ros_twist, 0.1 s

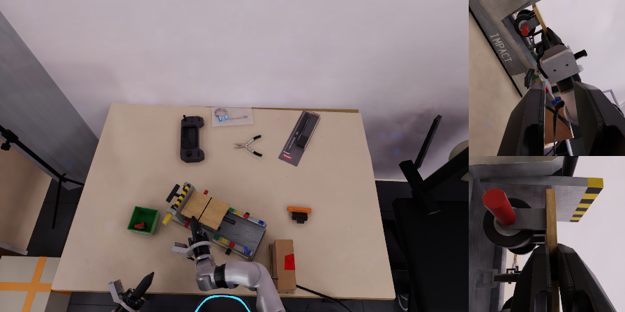R 354 132 123, 93 35 -14, 9 15 98, 8. L 172 243 122, 85 -52 5, -20 -23 95, 24. Camera 67 -24 1099, 48 3 -88, 5 -100 -1

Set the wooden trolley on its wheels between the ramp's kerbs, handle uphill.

right_twist: {linear: {x: 0.001, y: 0.004, z: -0.015}, angular: {x: 0.00, y: 0.00, z: 0.00}}
right_gripper: {position: 0.000}
left_twist: {linear: {x: 0.000, y: 0.000, z: 0.000}, angular: {x: 0.00, y: 0.00, z: 0.00}}
left_gripper: {position: 0.024}
